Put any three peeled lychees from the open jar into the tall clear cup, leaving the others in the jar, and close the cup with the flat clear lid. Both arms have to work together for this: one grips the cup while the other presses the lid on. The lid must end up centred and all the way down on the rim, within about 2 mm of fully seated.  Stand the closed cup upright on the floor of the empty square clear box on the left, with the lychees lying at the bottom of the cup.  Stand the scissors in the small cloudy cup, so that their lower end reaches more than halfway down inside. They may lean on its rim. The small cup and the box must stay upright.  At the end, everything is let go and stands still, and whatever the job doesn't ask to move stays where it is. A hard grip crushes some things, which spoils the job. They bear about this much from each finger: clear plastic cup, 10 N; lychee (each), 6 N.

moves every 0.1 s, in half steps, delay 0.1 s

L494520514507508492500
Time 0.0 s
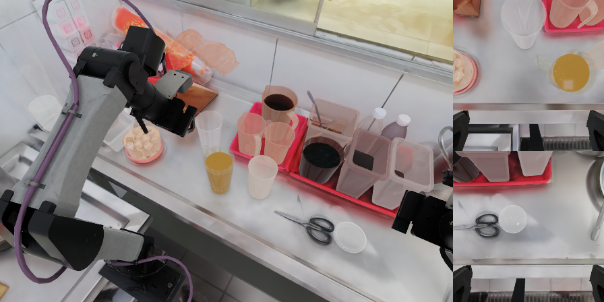C553 R589615295525587543588498452090 L469616359523588541588499452090

L488540529514518484500
L484558542523528475500
L492550554534538466500
L502540564543546462500
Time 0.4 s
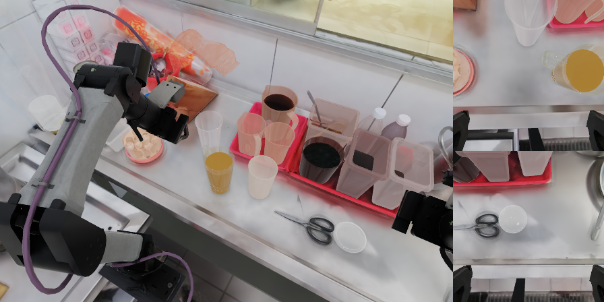C553 R589615295525587543588498452090 L463626361529587540587493450090

L508534568549550461500
L509532570551550460500
L509536570551552460500
L506536569549550461500
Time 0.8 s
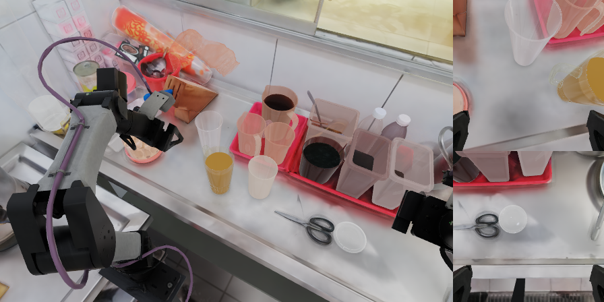C553 R589615295525587543588498452090 L459639371553572545574486435090

L505536565551550460500
L511532560552548462500
L516530553551546460500
L519510533542536469500
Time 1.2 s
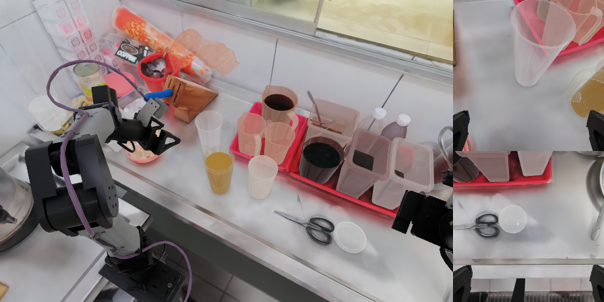C553 R589615295525587543588498452090 L458650380572554543558485420090

L525502526541532470500
L529498521537530472500
L530508518533528472500
L524508512524522476500
